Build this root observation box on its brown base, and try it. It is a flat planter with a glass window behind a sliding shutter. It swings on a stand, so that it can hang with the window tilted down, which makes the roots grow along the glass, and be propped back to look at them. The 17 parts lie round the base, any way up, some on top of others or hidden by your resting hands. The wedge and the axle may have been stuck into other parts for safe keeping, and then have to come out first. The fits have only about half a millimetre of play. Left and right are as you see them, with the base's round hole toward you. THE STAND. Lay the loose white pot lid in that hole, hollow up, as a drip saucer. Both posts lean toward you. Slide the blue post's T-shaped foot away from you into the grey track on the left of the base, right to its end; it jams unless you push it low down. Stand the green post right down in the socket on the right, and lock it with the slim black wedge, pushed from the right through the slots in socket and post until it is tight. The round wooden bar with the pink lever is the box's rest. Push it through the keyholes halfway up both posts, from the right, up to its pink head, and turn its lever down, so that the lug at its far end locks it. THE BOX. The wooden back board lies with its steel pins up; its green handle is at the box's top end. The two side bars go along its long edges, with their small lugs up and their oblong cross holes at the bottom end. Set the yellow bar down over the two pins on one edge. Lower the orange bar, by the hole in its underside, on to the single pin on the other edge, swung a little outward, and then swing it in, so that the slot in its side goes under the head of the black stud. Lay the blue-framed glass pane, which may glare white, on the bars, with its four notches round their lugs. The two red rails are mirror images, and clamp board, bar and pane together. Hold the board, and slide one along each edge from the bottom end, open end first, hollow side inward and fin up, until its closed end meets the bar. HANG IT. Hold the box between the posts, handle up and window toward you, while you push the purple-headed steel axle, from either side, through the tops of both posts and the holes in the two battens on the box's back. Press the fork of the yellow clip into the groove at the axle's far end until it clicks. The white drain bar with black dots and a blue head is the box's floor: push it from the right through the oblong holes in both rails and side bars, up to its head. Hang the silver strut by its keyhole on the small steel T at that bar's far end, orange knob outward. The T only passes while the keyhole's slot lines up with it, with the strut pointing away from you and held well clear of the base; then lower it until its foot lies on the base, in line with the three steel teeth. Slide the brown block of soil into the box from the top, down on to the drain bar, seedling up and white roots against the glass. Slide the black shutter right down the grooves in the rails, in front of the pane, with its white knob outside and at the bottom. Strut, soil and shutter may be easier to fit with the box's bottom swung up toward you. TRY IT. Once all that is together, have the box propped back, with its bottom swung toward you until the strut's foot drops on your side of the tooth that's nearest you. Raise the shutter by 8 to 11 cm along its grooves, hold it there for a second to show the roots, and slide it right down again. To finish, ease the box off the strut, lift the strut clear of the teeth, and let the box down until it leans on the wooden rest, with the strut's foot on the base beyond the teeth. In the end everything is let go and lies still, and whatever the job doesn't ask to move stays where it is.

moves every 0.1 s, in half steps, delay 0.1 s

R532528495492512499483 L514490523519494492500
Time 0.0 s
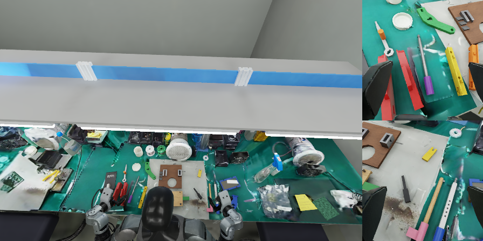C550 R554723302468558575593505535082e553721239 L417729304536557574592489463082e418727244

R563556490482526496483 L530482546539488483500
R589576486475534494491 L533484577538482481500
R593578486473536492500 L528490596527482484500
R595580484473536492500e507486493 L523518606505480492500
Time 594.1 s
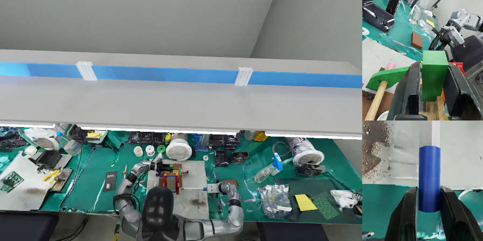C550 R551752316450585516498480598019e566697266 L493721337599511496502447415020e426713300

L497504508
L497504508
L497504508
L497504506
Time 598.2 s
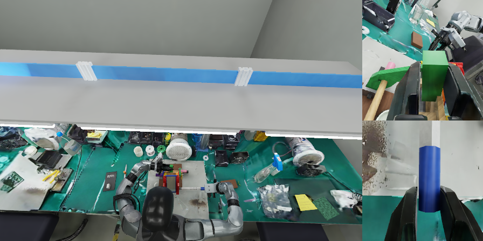C550 R547753317449584517497478598019e566697266 L493721337599512496503446416020e426713300

R498500500
R498500500
R494498499
R492498499
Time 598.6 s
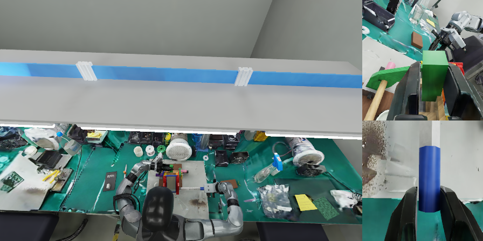C550 R546753317449584517498478598019e566697266 L493721337599512496503446416020e426713300

R494500499
R494500499
R494500499
R492500499
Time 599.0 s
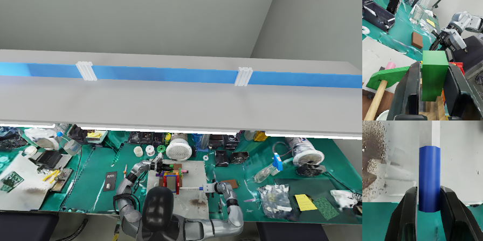C550 R545753317449584517498478598019e566696266 L493721337599512496503446416020e426713300

R492500499
R494500499
R494500499
R494500499
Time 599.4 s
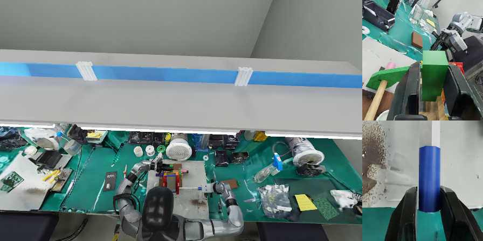C550 R543753317449584517498478598019e566696266 L493721337599512496503446416020e426713300

R494500499
R496500498
R496500500
R496500500
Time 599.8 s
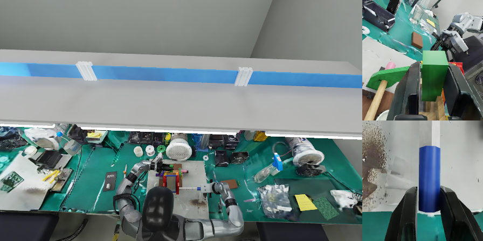C550 R541753317449584517497479598019e566696266 L493721337599512496503446416020e426713300

R494500501
R494500501
R492498501
R494498501
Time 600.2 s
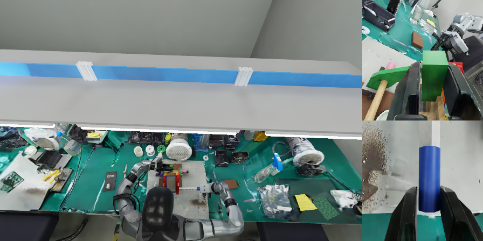C550 R540753316449584517498479598019e566695266 L493721337599512496503446416020e426713300

hold
hold
hold
R488498501502498502490
R476498500
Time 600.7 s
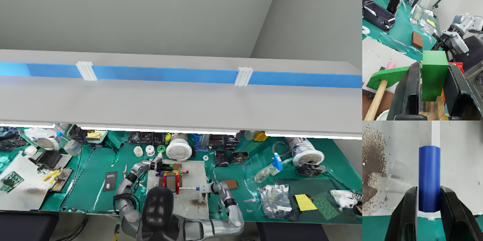C550 R540753316449584517498479598019e566695266 L493721337599512496503446416020e426713300

R474498498
R472498498
R470498499
R468498499
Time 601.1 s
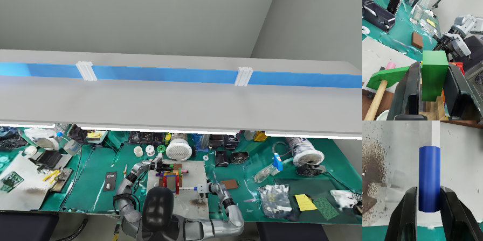C550 R536753316448584518498478598019e566695266 L493721337599512496503446416020e426713300

R468498501
R478498500
R478500500
R476500500
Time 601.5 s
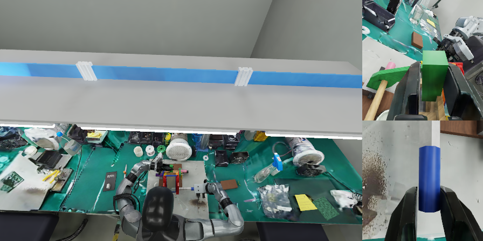C550 R531752316449584518498478598019e566695266 L493721337599512496503446416020e426713300

R476500500
R478500500
R480500502
R480500502
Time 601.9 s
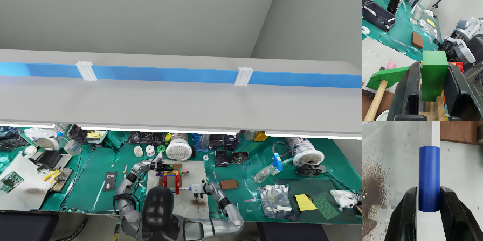C550 R528753316448584517498478598019e566696267 L493721337599512496503446416020e426713300

R482498502
R484498501
R484498501
R484500501
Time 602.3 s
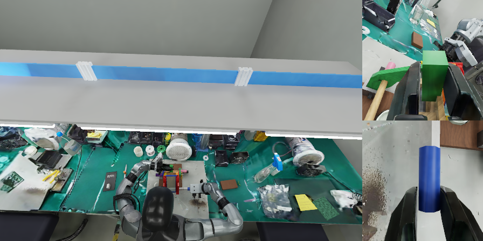C550 R525752316449584517498479598019e566696267 L493721337599512496503446416020e426713300

R484500501
R486498501
R488498501
R490498501
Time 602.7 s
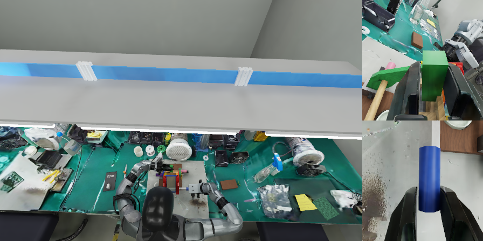C550 R523752316448584517498479598019e566697268 L493721337599512496503446416020e426713300

R488500501
R488500501
R488498501
R486498501
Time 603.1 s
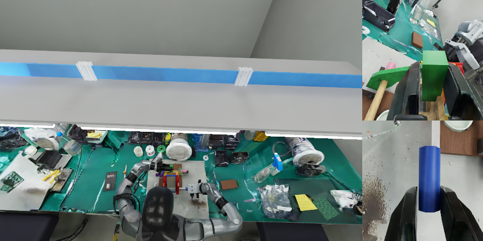C550 R522753316449584517498479598019e566697268 L493721337599512496503446416020e426713300

R484498501
R486500501
R486500501
R488498501
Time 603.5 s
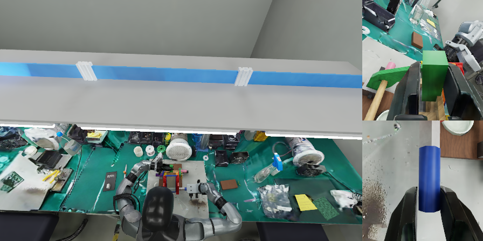C550 R521752316449584517498479598019e565698269 L493721337599512496503446416020e426713300

R492498501
R494498501
R494498503
R494498503
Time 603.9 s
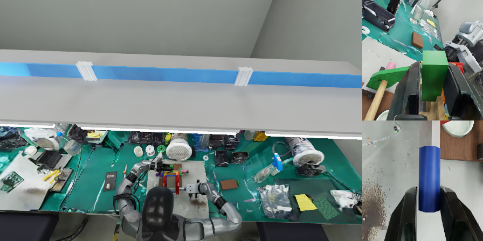C550 R520752316449584517498478598019e565698269 L493721337599512496503446416020e426713300

R496500500
R496498500
R496498502
R496498502
R496500500
R496498500
R496498502
R496498502
R496500500
R488498501
R482498502
R480498500
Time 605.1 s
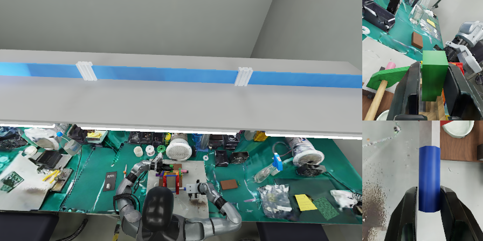C550 R520752316449584517498479598019e565698269 L493721337599512496503446416020e426713300

R480498500
R480498500500498500490
R480498502
R482500502
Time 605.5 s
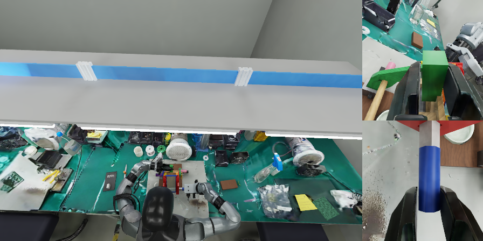C550 R517752316449584517498479598019e565699270 L493721337599512496503446416020e426713300

R484500501
R486498501
R488498499
R488498501
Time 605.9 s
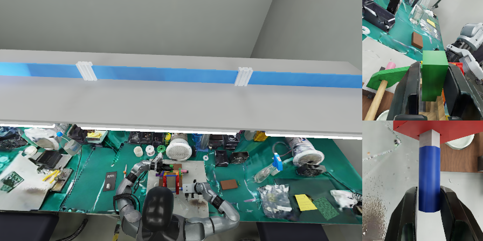C550 R515752316449584516498479598019e564701272 L493721337599512496503446416020e426713300

R486498501
R486500501
R488498501
R488498501
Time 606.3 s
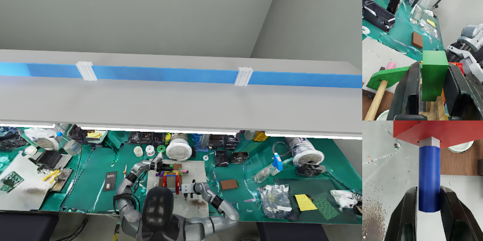C550 R513752316449584516498480598019e564701272 L493721337599512496503446416020e426713300

R488498499
R486498499
R486498501
R486498501
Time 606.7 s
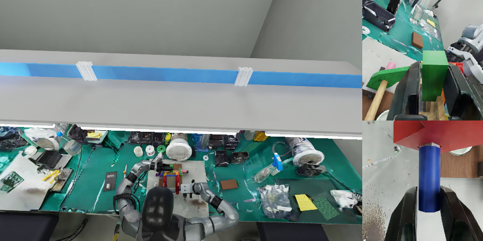C550 R512752315449584517498479598019e564702273 L493721337599512496503446416020e426713300

R490498501
R490498501
R490498501
R492498501
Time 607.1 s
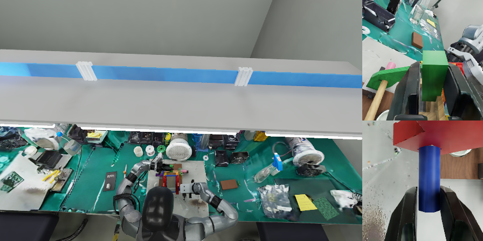C550 R511752315449585516498480598019e563702274 L493721337599512496503446416020e426713300

R492498501
R492498501
R492498501
R492498501
R492498501
R492498501
R492498501
R492498501
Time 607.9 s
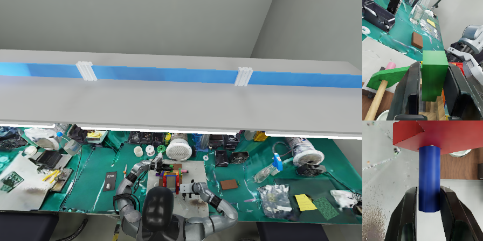C550 R511752316450585517498479598019e563702274 L493721338599512496503446416020e426713300

R494498499
R494498499500498502508 L500498498500500500526
R496498498 L500498498500500500526
R496498498 L500496496500502498520
L503488490499506494500
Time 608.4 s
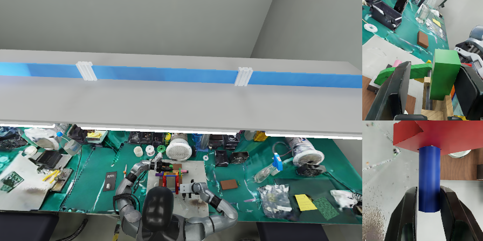C550 R511752316449584517498479598019e563702274 L492723339599515500508446416042e426713300

L503488488499506492500
L503488488499506492500
L505486488499508492500
L505486488499508494500
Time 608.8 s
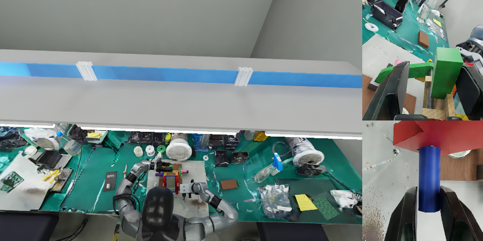C550 R511752316449584517497479598019e563702274 L492723340599515501509446416045e426713300

L505486488499508494500
L505484488501508494500
L505484488501508494500
L505484488501508494500
L505484488501508494500
L505484488501508494500
L505486490501506494500
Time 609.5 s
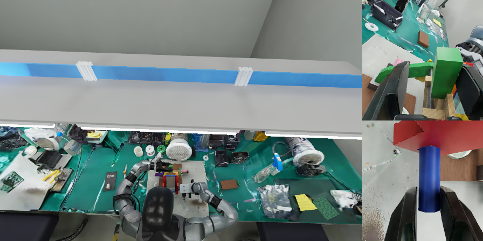C550 R511752316449584517497479598019e563702274 L492723339599515500508446416045e426713300

L505488492501506494500
L504490496
L504492496
L504494498
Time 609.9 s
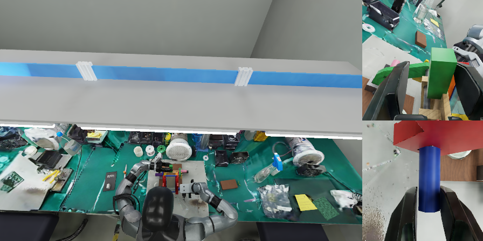C550 R511752316449584517497479598019e563702274 L492723339599513498506446416045e426713300

L504494498
L504494498
L504494498
L504494498
L504494498
L502496498
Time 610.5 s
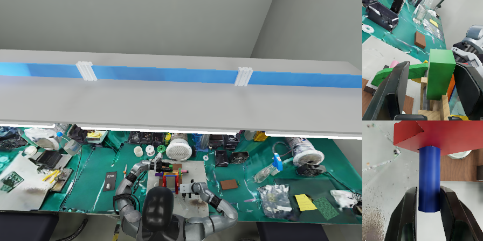C550 R511752316449584517497479598019e563702274 L492722339599513498505446416045e426713300

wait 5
L490496499
L476496500
L468496501
L470498501
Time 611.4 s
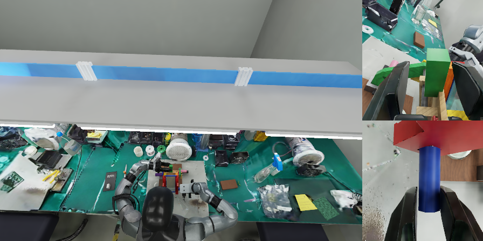C550 R511752316449584517497479598019e563702274 L490721338599512497504447415045e425712300

L470500503
L472502502
L472504502
L474504502
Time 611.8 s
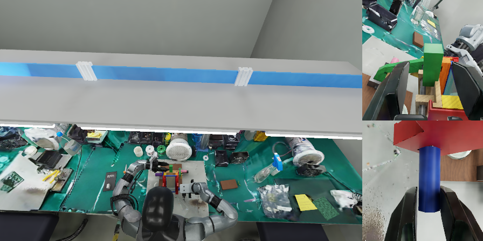C550 R511752316449584517497479598019e563702274 L486720338599511497503447415045e422711299

L476504502
L480504502
L484506503
R500496496494500501500 L488506503
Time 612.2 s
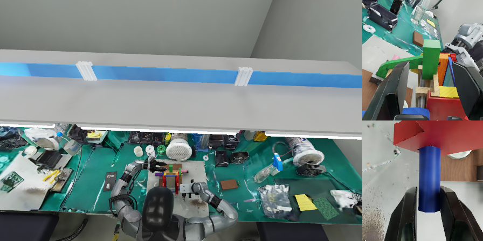C550 R511752316449584517497479598019e563702274 L483719338599511497503447415045e421710298

R499494494490500501500 L492508503
R499490494488500501500 L494508503
R497490494488500501500 L496508502
R497492494490500501500 L496506502
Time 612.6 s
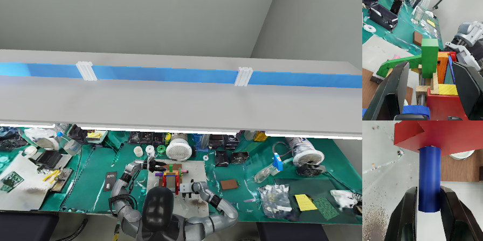C550 R511751315449585513496483598019e563702274 L482719338599511497503447416045e421710298

R497492494490500501500 L496506502
R495492494490500503500 L494508503
R496492496492500503500 L496506502
R496494496492500503500 L496506502
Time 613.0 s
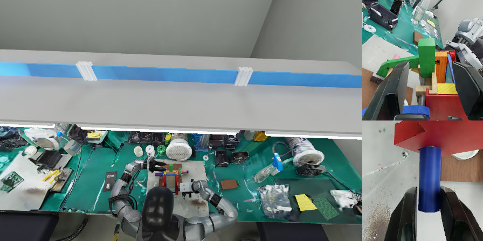C550 R511750314449586508496488599019e563701275 L482719338599511497503447415045e421710298

R498492496492502501500 L496508502
R498492496490502501500 L496508502
R498490496490502501500 L496506502
R498490496490500501500 L496506502
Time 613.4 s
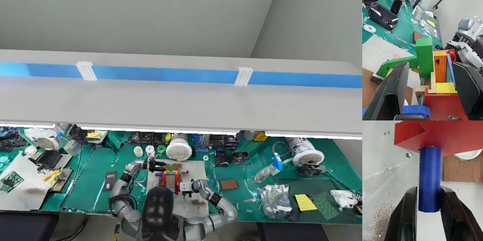C550 R511749313449586505496492600019e563701276 L482719338599511497503447415045e421710298

R498492496488500501500 L496508502
R498492496488500501500 L496506502
R498492496490502501500 L496508502
R496494498494502503500 L496508502
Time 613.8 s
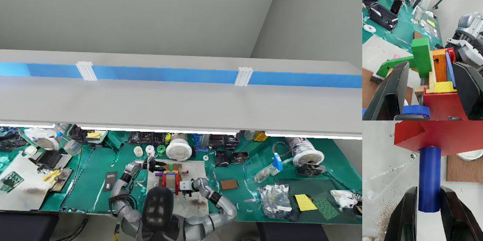C550 R511748312449586499496498600019e562700277 L482719338599511497503447415045e421710298

R496498500 L496506502
L496506502
R498498502 L496508502
L496508502
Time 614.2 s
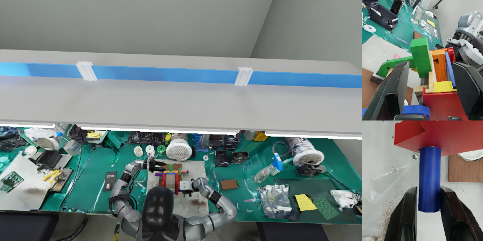C550 R511748312449586498496500600019e562700278 L482719338599511497503447415045e421710298

R496498502 L496506502
L496508502
L496508502
L496506502
L496506502
L496506502
L496506502
L496508502
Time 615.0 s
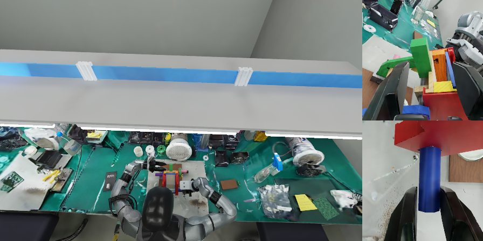C550 R511748312449586497496501600019e562700278 L482719338599511497503447415045e421710298

L488504505514502519495
L484500505529506532495
L477500508540512545495
L471506511540514547500
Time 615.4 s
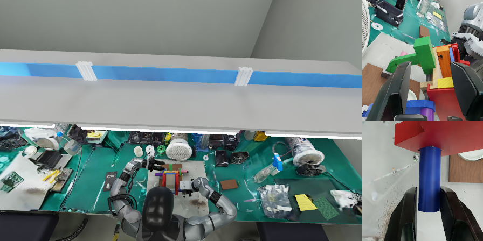C550 R510748312449586497496501600019e562700278 L480719339597523497507457410041e420707298

L459512518537514551500
L449516518533514553500
L438520521531512556500
L428524522529514558500
